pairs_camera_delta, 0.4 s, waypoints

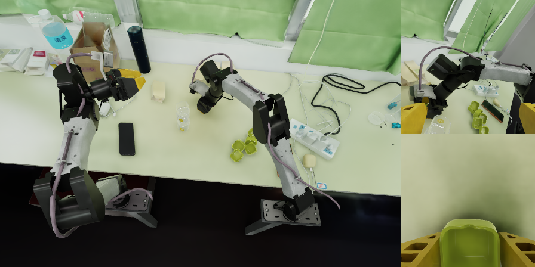R 20 -129 1017, -29 30 91, 53 -74 42, 44. L -186 -169 676, 90 -37 22, 38 43 -82, 78. Camera 852, 2 -48 -88

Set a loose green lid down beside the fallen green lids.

R: position x=+13 y=-9 z=-38 rotation rx=-0.7 ry=+0.9 rz=+1.2 grip=-11 | L: position x=+0 y=+0 z=+0 rotation rx=+0.1 ry=+0.0 rz=+0.1 grip=-1
